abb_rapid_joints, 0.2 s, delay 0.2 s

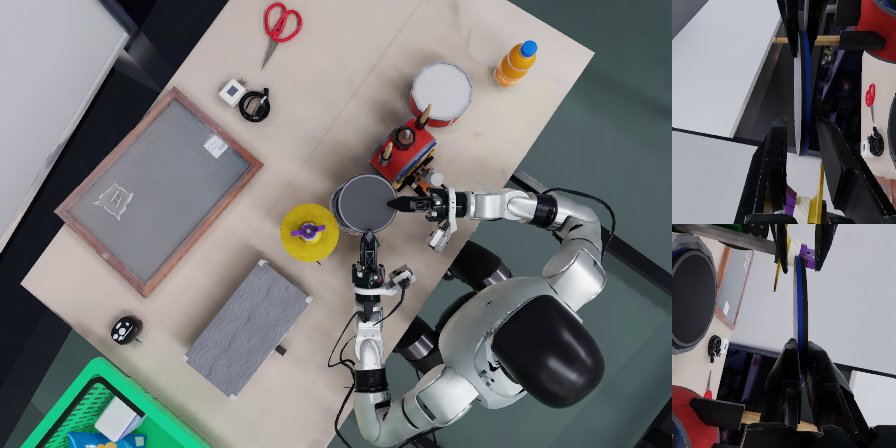R joints -11 -39 23 -30 -61 -12 10, 290 -18 189, 66 75 0, -19 17 97, 6. L joints 1 45 -27 -25 56 -5 17, 279 53 176, 73 -64 25, 19 -16 -97, 20. Camera 257 149 1194, 7 -6 -100, -66 -75 0
T_ROB_R: MoveAbsJ [-10.8,-39.0,22.8,-30.0,-60.8,-12.3,10.3], vmax, fine, tool0;
T_ROB_R: g_MoveTo 5.9;
T_ROB_L: MoveAbsJ [1.4,45.1,-26.6,-25.1,56.2,-4.8,17.5], vmax, fine, tool0;
T_ROB_L: g_MoveTo 20.2;

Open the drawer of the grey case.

T_ROB_R: MoveAbsJ [-7.1,-40.9,20.6,-32.5,-60.5,-12.0,9.2], vmax, fine, tool0;
T_ROB_R: g_MoveTo 0.0;
T_ROB_L: MoveAbsJ [23.3,49.4,-19.6,-30.8,47.6,-3.7,26.7], vmax, fine, tool0;
T_ROB_L: g_MoveTo 34.3;
